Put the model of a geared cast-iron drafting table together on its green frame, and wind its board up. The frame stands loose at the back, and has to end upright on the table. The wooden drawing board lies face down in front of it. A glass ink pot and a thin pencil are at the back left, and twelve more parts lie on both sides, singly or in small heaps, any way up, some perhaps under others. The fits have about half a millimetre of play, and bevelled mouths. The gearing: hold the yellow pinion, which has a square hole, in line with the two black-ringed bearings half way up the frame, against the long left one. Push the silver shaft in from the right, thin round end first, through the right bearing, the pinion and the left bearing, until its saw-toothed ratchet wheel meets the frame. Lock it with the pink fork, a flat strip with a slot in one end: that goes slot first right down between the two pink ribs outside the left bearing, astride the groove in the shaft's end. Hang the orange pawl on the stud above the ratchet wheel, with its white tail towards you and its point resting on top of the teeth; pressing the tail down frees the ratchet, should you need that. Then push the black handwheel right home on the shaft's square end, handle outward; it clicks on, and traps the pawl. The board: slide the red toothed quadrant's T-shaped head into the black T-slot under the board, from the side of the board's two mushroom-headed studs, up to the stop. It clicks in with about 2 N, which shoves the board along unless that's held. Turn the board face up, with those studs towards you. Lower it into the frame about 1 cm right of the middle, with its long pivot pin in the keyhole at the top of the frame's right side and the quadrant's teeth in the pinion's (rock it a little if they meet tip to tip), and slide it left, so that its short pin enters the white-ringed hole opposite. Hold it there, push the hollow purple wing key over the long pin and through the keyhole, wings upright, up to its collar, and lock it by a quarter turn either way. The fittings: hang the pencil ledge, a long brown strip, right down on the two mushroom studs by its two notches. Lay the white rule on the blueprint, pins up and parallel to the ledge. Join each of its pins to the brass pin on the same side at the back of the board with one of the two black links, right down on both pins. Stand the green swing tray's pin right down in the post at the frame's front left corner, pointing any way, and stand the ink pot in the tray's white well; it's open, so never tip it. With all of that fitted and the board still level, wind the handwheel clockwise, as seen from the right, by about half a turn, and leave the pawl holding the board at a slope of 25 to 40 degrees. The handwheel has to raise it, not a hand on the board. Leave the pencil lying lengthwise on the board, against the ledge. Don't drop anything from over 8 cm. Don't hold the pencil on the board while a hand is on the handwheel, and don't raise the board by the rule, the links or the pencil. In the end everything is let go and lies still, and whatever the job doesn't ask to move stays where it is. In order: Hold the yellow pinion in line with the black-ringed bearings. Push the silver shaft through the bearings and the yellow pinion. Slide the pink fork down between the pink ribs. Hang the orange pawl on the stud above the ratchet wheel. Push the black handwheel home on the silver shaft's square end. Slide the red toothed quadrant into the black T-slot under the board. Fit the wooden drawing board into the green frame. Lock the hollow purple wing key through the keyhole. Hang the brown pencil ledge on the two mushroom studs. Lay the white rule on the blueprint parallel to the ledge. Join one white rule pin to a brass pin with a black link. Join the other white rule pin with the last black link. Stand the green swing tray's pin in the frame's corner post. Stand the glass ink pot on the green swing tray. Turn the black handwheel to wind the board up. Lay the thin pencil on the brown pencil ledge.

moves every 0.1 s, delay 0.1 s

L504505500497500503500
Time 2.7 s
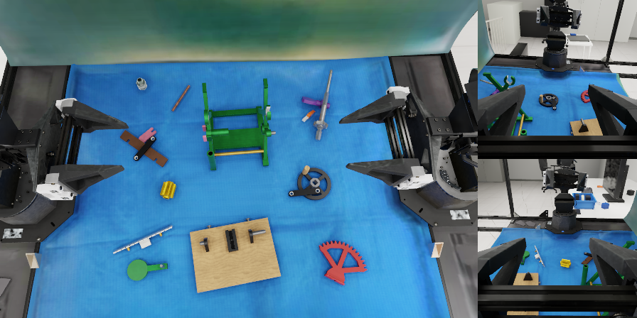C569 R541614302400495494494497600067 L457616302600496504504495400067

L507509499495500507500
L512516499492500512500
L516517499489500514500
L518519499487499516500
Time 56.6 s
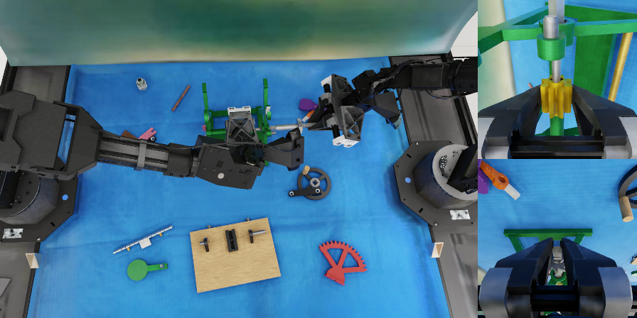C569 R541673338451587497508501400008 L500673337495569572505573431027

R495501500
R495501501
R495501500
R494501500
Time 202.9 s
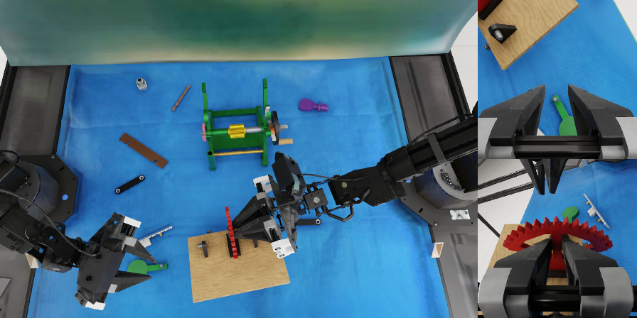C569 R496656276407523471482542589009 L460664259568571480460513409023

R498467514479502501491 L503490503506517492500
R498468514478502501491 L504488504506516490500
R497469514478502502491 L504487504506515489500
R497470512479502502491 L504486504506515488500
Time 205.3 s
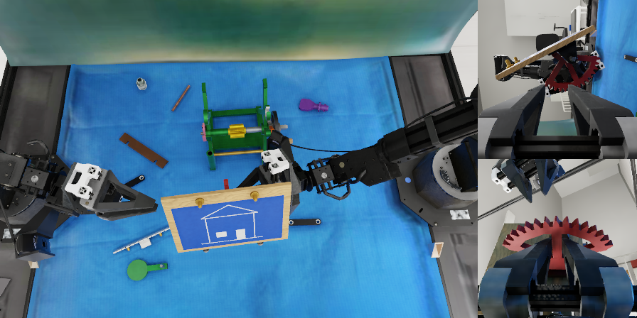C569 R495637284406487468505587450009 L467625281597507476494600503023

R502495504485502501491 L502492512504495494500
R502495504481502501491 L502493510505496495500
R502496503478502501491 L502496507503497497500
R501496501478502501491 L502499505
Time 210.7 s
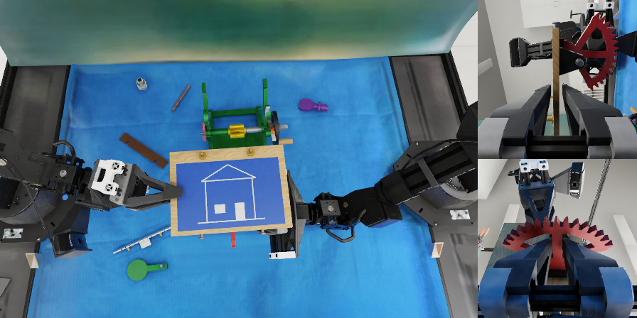C569 R496638281403476493505509401009 L479623283598502481500600509006

hold
hold
hold
hold
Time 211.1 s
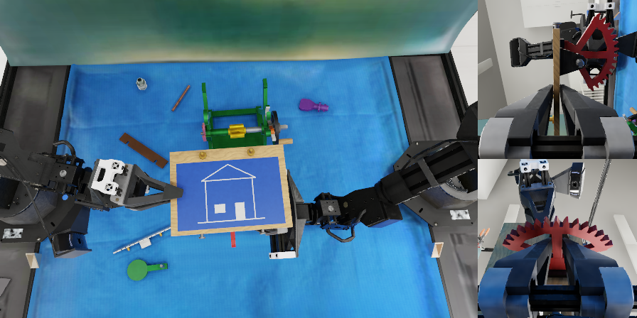C569 R496638281403476493505509401009 L479623283598502481500600508006

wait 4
R500500499500500500517
R500500499500500500517
R500500499500499500513
hold
L499498500
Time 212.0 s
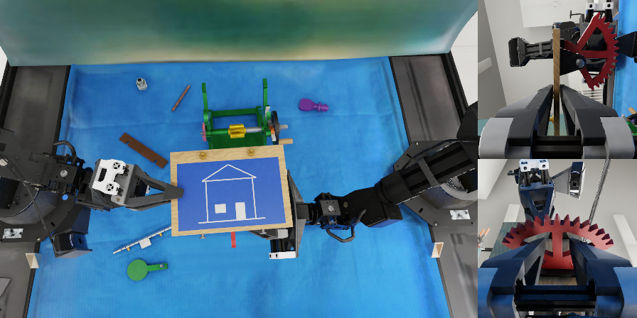C569 R496637281403475492506509401024 L479623283598502481500600508006

hold
hold
R510503501
R519506502
R527509501
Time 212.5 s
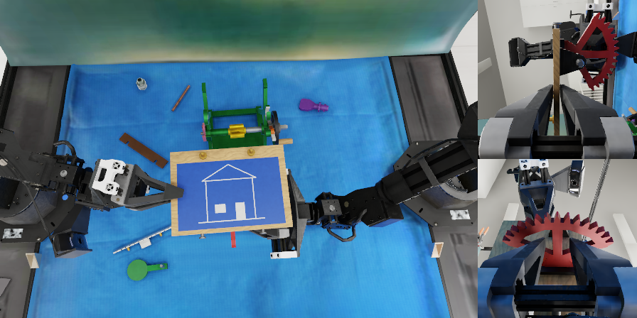C569 R499637282404475493505509401024 L479623283598502481500600508006

R529511498499500499500
R527510497
R522509497
R517508498
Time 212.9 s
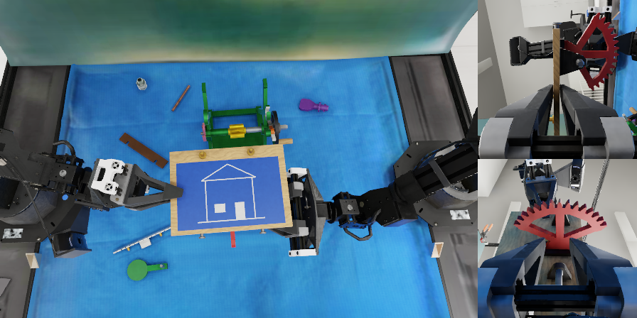C569 R507639282404474493505508400024 L479623283598502481500600508006

R514508499
R513507499
R512506498
R512507498
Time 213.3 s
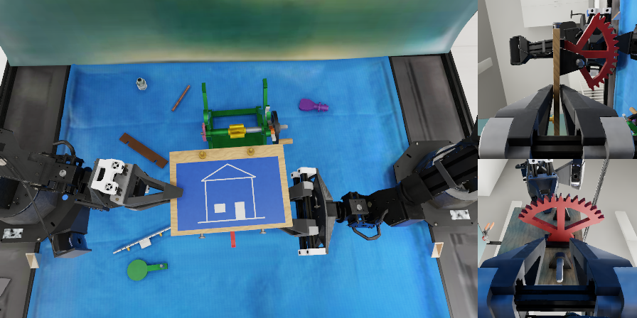C569 R511640283404474493505508400024 L479623283598502481500600508006

R511507498
R511506499
R508506499
R506506498
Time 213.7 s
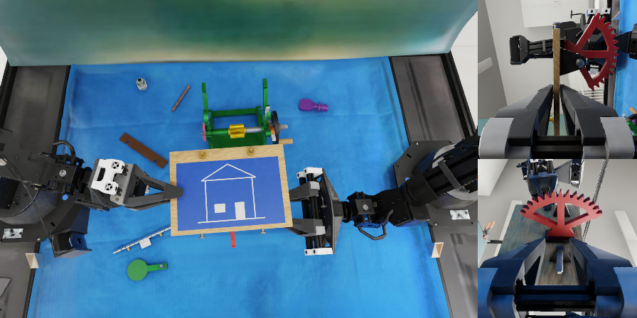C569 R513641283404474493505508400024 L479623283598502481500600508006

R504506498
R503506498
R503506498
R503506498
R503505498
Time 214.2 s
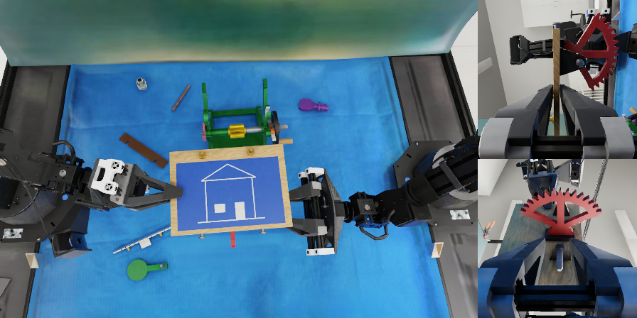C569 R514641283404474493505508400024 L479623283598502481500600508006

R501504499
R500503500
R500502500
R500503500
hold
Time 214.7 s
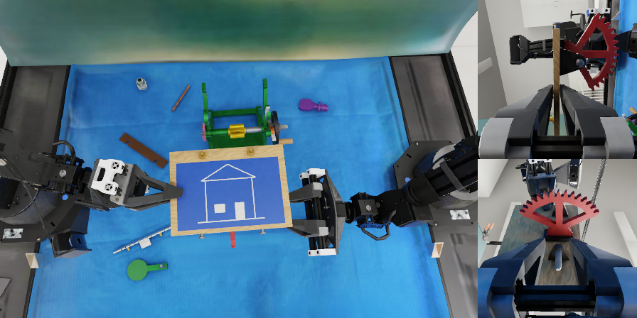C569 R514642282403475493505508400024 L479623283598502481500600508006

hold
hold
hold
R494501505502503497500 L506497509501499498496
R487502510504506494500 L512496519502497497496
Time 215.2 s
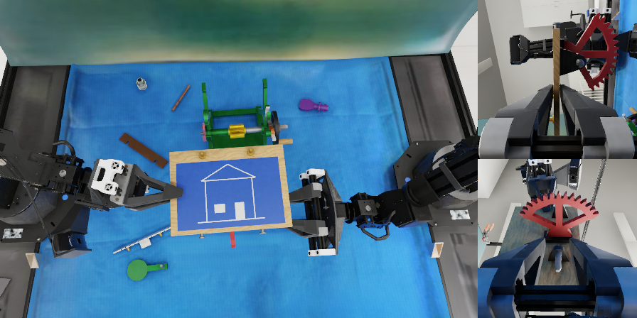C569 R514643283403477493505509400024 L479623283598501480500600509006

R481501516504509491508 L519496531501496495496
R476497520504510491508 L523493538501495494496
R477496520503510491505 L521492536501496494496
R477495520503509490507 L518494537501497495496
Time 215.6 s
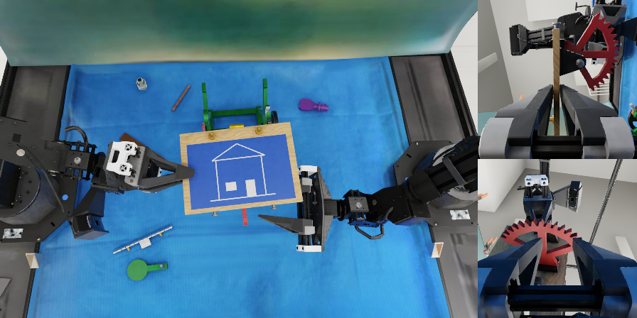C569 R508645287401490502497515401032 L484623295599498485504599511006

R477494519502507489506 L517496538501499496496
R478493519502507489500 L516497539501499496496
R478489517501505489507 L513502542
R478485514501503489507 L511504544500499499495
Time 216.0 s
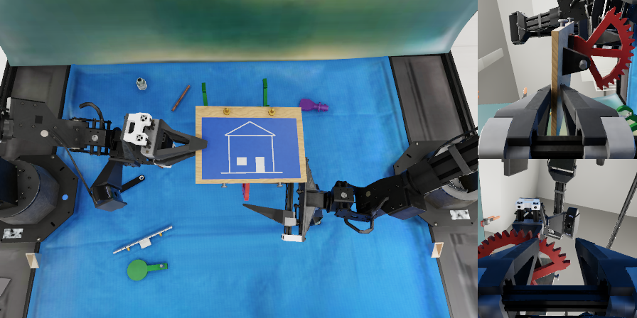C569 R502649293401509510492520402040 L488623306599494485508599512008

R478479512500502491500 L509507545
R478475510499500491506 L505511544499500501494
R478473508498497491506 L501513542498501502494
R479472508497496492500 L499512540497502502495
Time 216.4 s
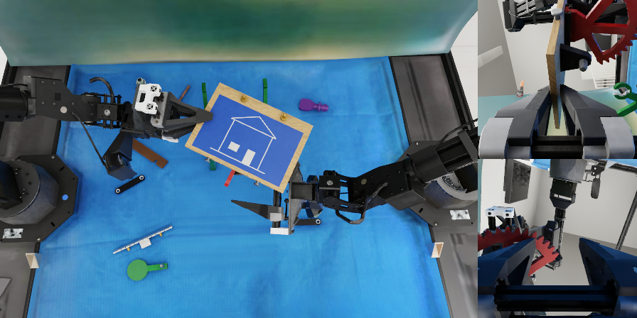C569 R497648296404527509496521402048 L489626321599494484508599510006

R481471508497494492500 L494518540496501504495
R483471508497492491500 L491520540496502505495
R485471506499492493500 L491518535497501505495
R489468510499492491500 L491519530498500505495
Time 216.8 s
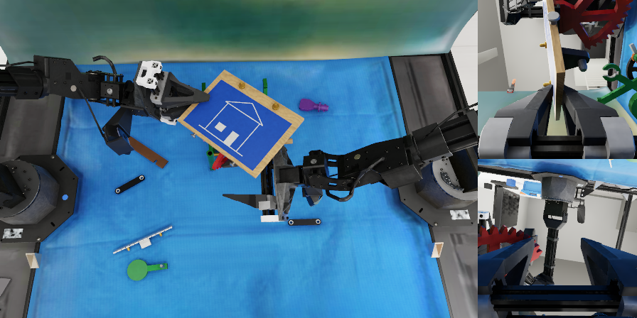C569 R493648300410544502505515401049 L486630332598495480505600503007

R492464513500491489500 L492522526498499505495
R497459524500493487500 L494523520499498504494
R500456533501495486500 L496525513500498504493
R499459527502498493500 L498520506502499503492
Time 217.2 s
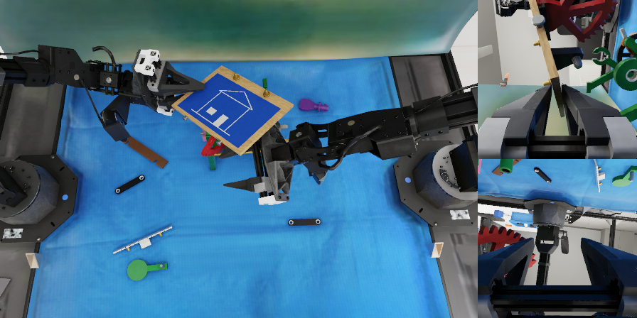C569 R494647305424565493517509402049 L484635339598496481504600499011

R500458533502501496500 L500516500502500503490
R501457539501504495500 L501513496502501503489
R502456545501506495500 L501512495502501504489
R506458549502508494500 L501511492502502504488
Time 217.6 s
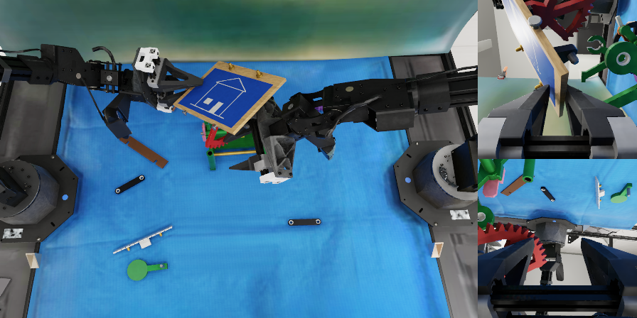C569 R497642313435576493517506402049 L483636342599496484504600500015

R510462550503508493500 L502510490502503504490
R511463553504508494500 L502509488501503503490
R514467559505510493500 L502507488500504502485
R518473563506511491500 L503506486500504502484
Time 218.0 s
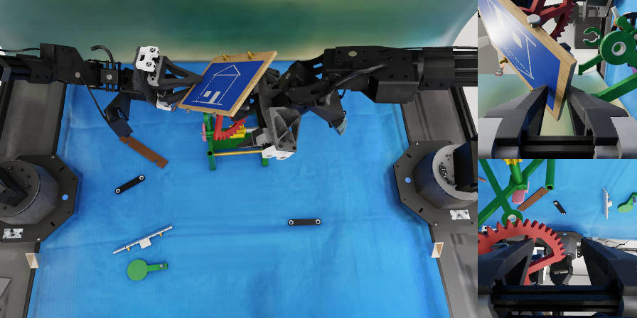C569 R501637321446584495513503401049 L483638343599498486502600501018

R519478560506511491500 L503505484500505502483
R521484552505510490500 L502503487499504501482
R522486548505510490500 L502501491
R520487543505509491500 L501499495
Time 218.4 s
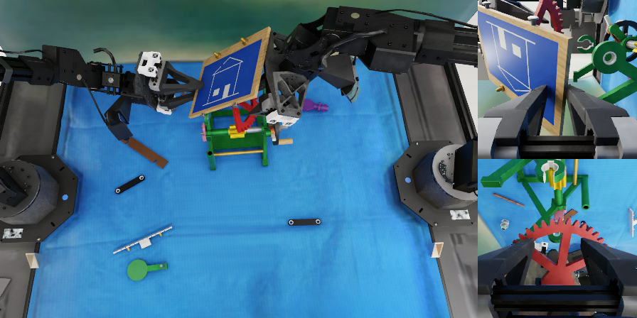C569 R508635337460592505503507400048 L484639339598500481501600502018

R523487542505509490500
R525489540504510489500 L499498504
R524490538504510490500 L499498505
R526489537504511490500 L499498505
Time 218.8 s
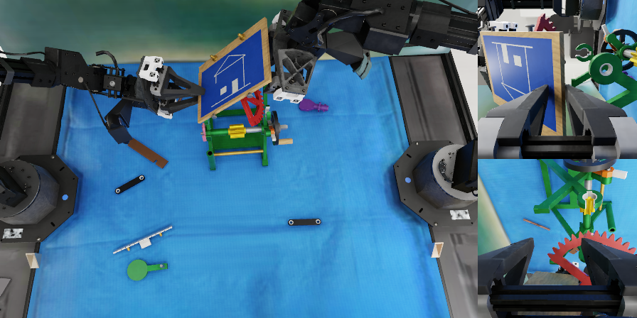C569 R516635348475596512496512401050 L484640338598500480500600501015

R529489535504512489500 L499498505500498499487
R526489531503510490500 L499498505500498499487
R528491530503511489500 L499498504500499500488
R531495529502511487500 L499498505
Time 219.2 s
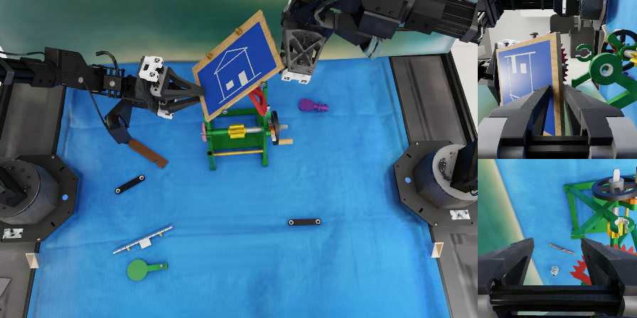C569 R525635358491598517487516402050 L484640338598500480500600501012

R526496523501509490500 L500498504
R525504519499508490500 L500497505
R527513514497509489500 L500498504
R526516511496508489500 L500498504
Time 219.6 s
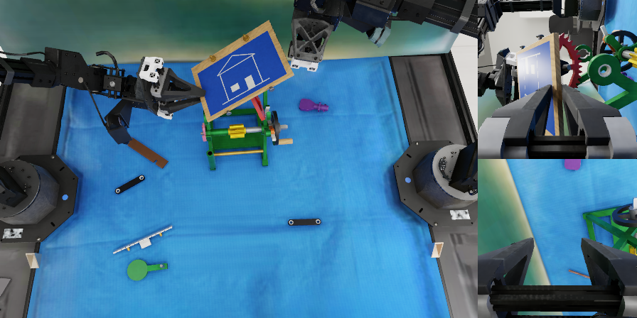C569 R533638365506598517480518404050 L484640338598500480500600501007

R529521508494507488500 L500498503500499499494
R531525506493507487500 L500497503
R531525504493507488500 L500497503
R529527502491506489500 L500498502
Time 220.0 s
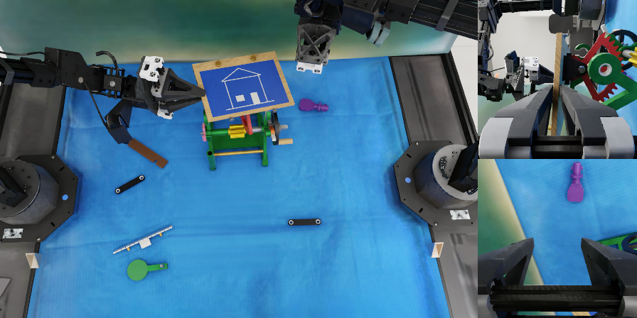C569 R542647367521597509475514404050 L484640338598500480500600500006

R526530501490506491500 L500498502
R525531501489506492500
R518534501489506493500
R512537502490507493500
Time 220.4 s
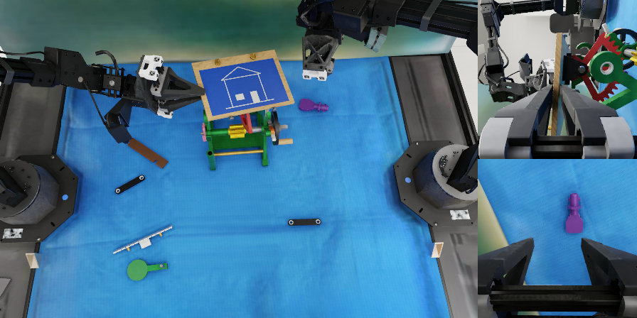C569 R549659367531595496469506405050 L484639338598500481500600501006

R508539502491508493500
R506525501494506495500
R496518500497502497500
R487516498499498497500
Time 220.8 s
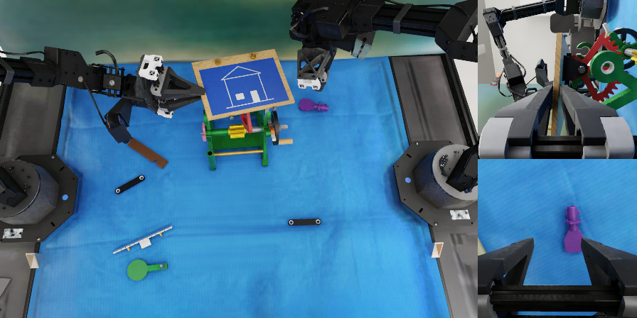C569 R551671367537592487464501407050 L484639339598500481501600501006

R481515498499497498500
R480510498500497499500
R484507500500498500500
R487504500501498500500
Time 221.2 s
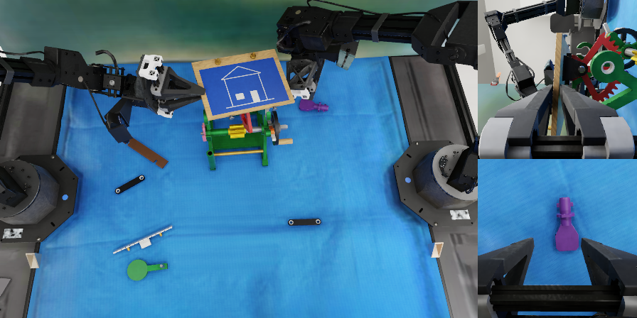C569 R546678366540591487468501405050 L484639339598500481501600501006

R489501500
R488500499501498500500
R486500497
R486500496500497501500
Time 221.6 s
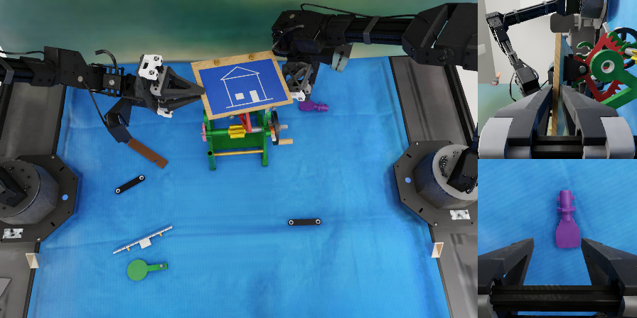C569 R545680367541590487467501406050 L484639339598499481501600501006

R485500494500496501500
R484499493500496501500
R486499493500496500500
R487498492500496501500
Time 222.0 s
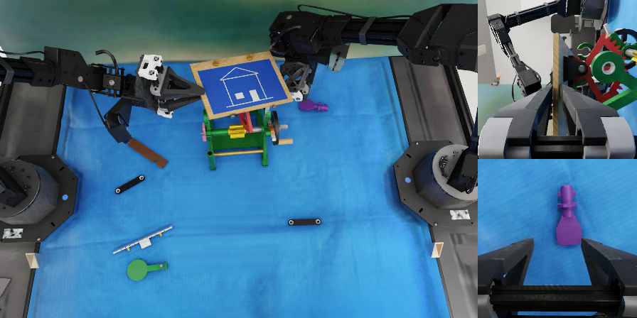C569 R544681367541590487467501406050 L484639338598499480501600501007

R487497492500496501500
R488496491500496501500
R488496491500496500500
R488497492500496500500
R489498492500496501500
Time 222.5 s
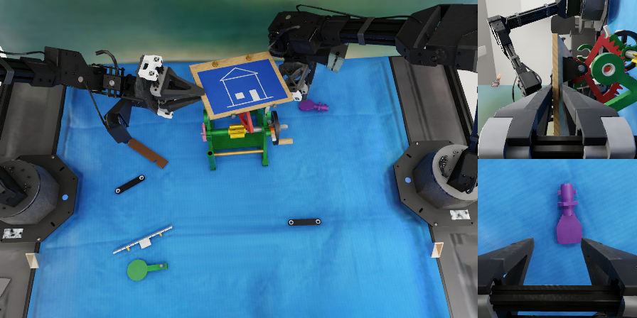C569 R543681368541590487467501405050 L484639338598499479501600501007

R490498492500497501500 L500501503
R491498492500497501500 L500501504
R492498492500497501500 L500501504
R493498493 L500502505
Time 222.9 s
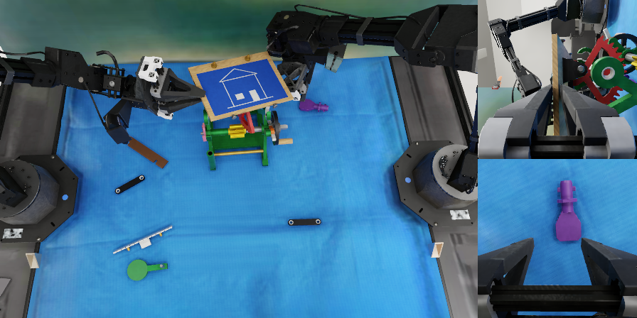C569 R542680367541590488468502405050 L484639337598499478501600501007

R495499493 L500502506
R495499494 L499501507500497501494
R496499494 L499501507500497501494
R496499494 L499501508500497501494
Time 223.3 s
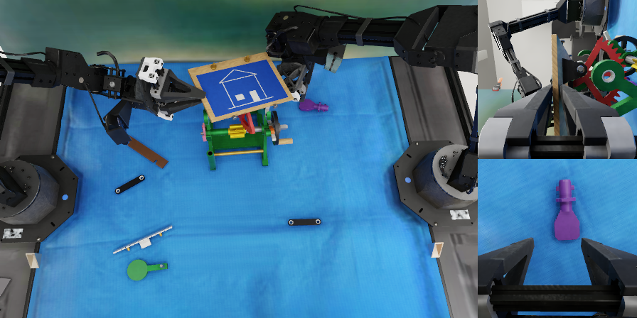C569 R542680367541590488469502405050 L484639336597499477501600501007

R497499495 L500501509500496501494
L499502511500496501494
R514503513500505498500 L499502508500497500493
R517504518500506498500 L499501509500497500493
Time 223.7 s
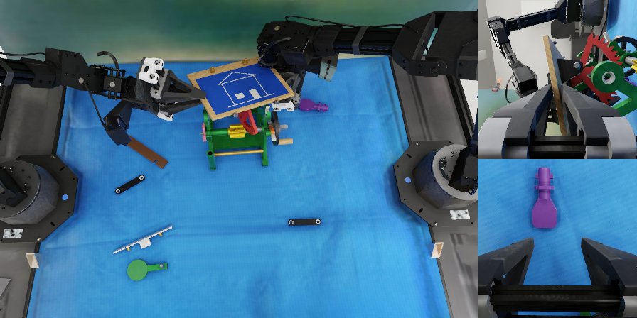C569 R537679361540591491476501403050 L484639336597499478501600501008

R518504517500507498500 L499501509500497500493
R500500500500500500500 L500500500500500500493
hold
R501501502
R502501502 L500500502
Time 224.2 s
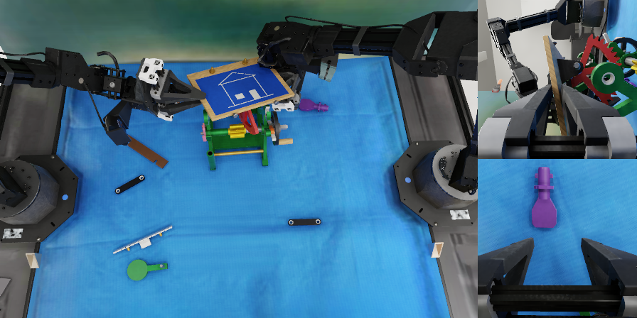C569 R536679361540591491476501403050 L484639335597499477501600501008

R502501502 L500500503
R502501502 L500501503
R502501502 L500500503
R502501502 L500501503
R502500502 L500500503
R502501502 L500500503
R505500503 L500501503
R508499504 L500500503
R511498506 L500500503
R513497507 L501501503
R519497509 L501501504
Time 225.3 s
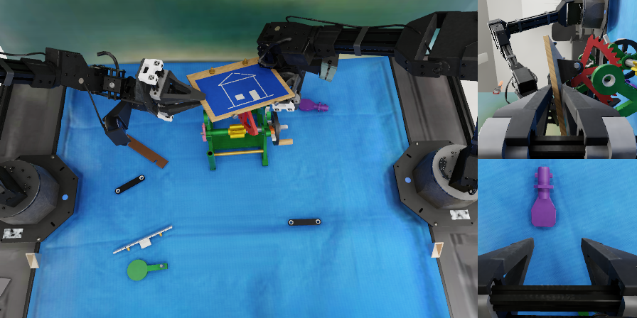C569 R536678360539592492477501403050 L484639335597499476501600502008

R524496511 L500500504
R535494516500503499500 L500501505
R545492523500505499500 L500501506
R542493527501508499500 L500501505
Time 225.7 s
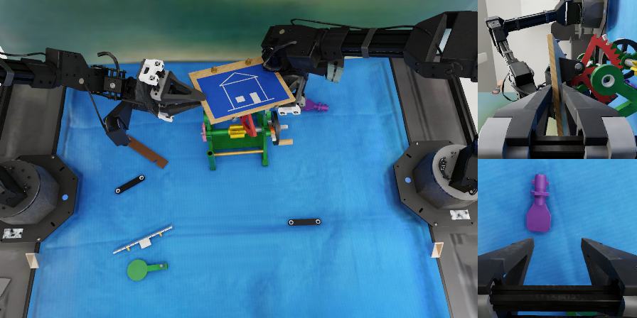C569 R539676356539592494485500401050 L484639336597500477501600502007

R547494534501511498500 L499500502
R551495539501512498500 L500500498
R554495542501513498500 L501501495
R552496542501514498500 L501501495
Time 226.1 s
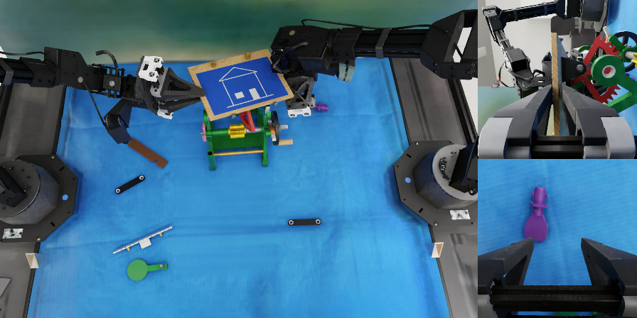C569 R543674357538592495488500401050 L484639337598500479501600501007

R546498538501514497500 L501500495
R544498535501513497500 L500500497
R543497535501513498500 L500499497
R545497535501513498500 L500499498
